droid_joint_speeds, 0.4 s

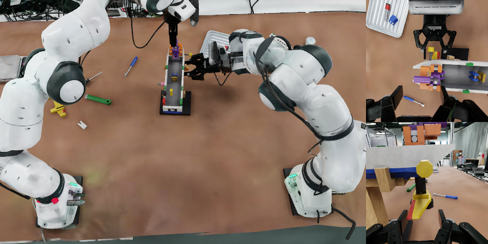R joints 57 43 -32 -112 124 104 -142, 526 -21 133, 6 97 -23, 100 -7 -3, 60. L joints -32 41 -21 -57 16 97 43, 552 21 313, 3 0 -100, -100 3 -3, 71. Camera -271 20 1221, 43 -2 -90, -4 -100 0

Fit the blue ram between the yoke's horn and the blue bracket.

[-0.03, -0.08, -0.05, -0.11, -0.07, -0.06, -0.03, 0.32, 0.17, -0.10, 0.06, -0.38, -0.06, 0.28, -0.36, 0.19]
